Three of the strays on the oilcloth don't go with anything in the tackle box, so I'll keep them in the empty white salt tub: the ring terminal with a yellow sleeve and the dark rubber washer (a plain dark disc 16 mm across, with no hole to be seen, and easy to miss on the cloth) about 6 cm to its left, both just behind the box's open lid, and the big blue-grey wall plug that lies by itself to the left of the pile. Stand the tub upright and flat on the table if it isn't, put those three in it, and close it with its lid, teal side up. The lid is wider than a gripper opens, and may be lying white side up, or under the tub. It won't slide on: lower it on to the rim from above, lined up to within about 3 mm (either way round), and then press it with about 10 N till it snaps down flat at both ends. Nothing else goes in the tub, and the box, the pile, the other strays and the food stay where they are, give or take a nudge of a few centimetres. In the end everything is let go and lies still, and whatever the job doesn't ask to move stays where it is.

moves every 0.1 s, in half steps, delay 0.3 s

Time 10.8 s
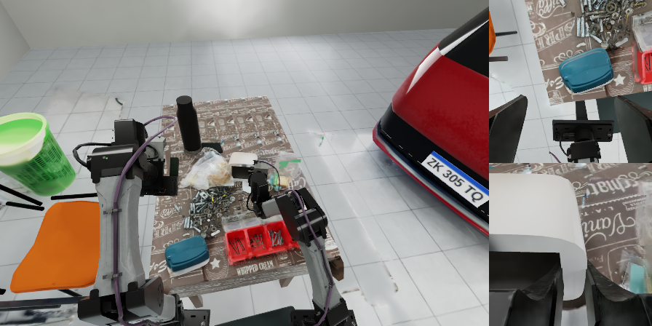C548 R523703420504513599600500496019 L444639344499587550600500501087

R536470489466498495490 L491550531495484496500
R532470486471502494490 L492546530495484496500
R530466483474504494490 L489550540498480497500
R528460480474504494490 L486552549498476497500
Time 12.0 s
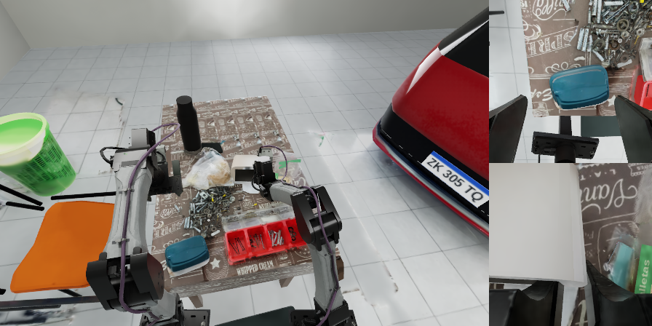C548 R527705417498552586600499503018 L441661356495592540597495523087

R513428483479498498490 L486568552495470496500
R511432487486500498490 L488558538494476499500
R507438490487500499490 L487558537494476499500
R503440493487500499490 L485558541496474498500
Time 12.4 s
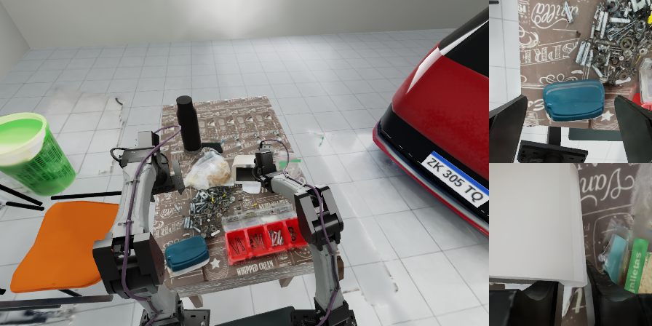C548 R528702415499563578600498503018 L439671362494593536594494533087

R500442497483498500490 L484570549493470497500
R497448507492498503490 L487558537493476497500
R497452507492500503490 L485558538493474497500
R498456504488500504490 L483552545496472498500
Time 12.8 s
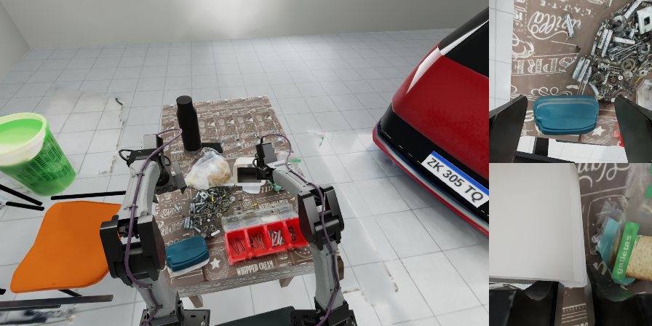C548 R529700411500574567600497504018 L438681368492595531590493543087

R496456505484498502490 L482556550496470498500
R495460504487498502490 L482556550496472498500
R496464498490498503490 L483546542497476500500
R496466495492498503490 L483532537501480502500
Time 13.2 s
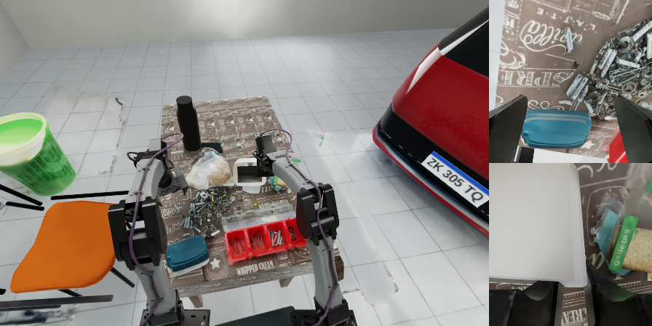C548 R529698412499581558600497505018 L437692373492597524585494553087

R495468496494498502490 L482522530501482502500
R496468498 L483518527500484503500
R497470500501498502490 L484514522500486503500
R497470500501498502490 L483514517500488503500
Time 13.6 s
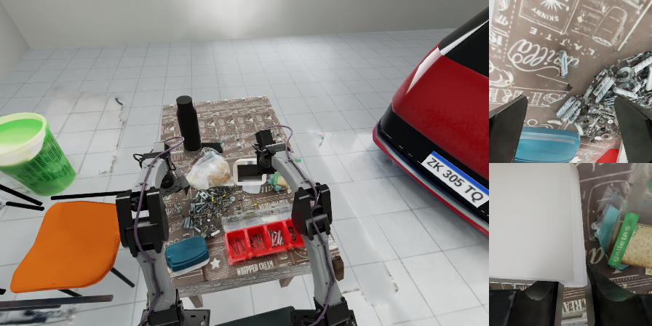C548 R529698411499586551600498506018 L437700377492597521580494560087

R496470501 L485512513500490503500
R496470505501498502490 L483514515500490503500
R496472505 L485514516497490502500
R494474509503498500490 L485514516497490502500
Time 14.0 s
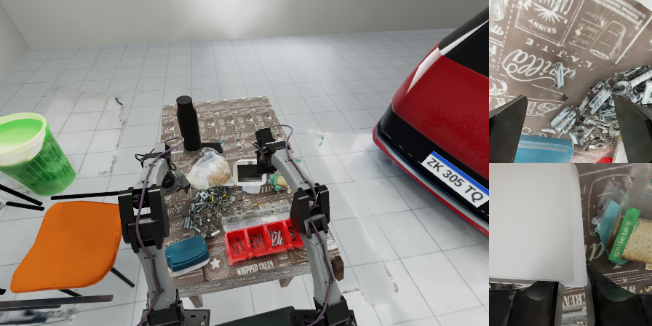C548 R529697410499588548600498506018 L436703379491597521578494562087

R495474511506498501490 L485508511498490504500
R495476514507498503490 L487504502498492504500
R495476514510498503490 L487500502500492503500
R495476514510498503490 L488500501500494503500
